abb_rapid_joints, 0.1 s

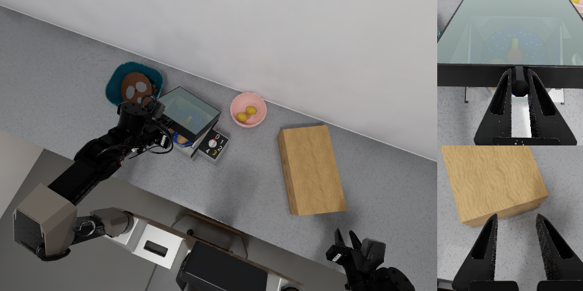R joints -13 59 -33 7 16 -14, 259 -342 215, 75 14 -64, 18 -98 0, 39. L joints -8 83 -67 22 -5 0, 362 277 255, 70 -14 -70, -19 -98 0, 16. Camera 204 38 907, 22 9 -97, 38 -92 0
T_ROB_R: MoveAbsJ [-13.1,59.5,-33.3,6.9,16.5,-13.6], vmax, fine, tool0;
T_ROB_R: g_MoveTo 39.2;
T_ROB_L: MoveAbsJ [-8.1,83.3,-67.1,22.5,-5.1,0.2], vmax, fine, tool0;
T_ROB_L: g_MoveTo 15.9;

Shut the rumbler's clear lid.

T_ROB_R: g_MoveTo 40.5;
T_ROB_L: MoveAbsJ [-7.8,78.8,-53.7,14.8,-5.4,0.4], vmax, fine, tool0;
T_ROB_L: g_MoveTo 0.0;
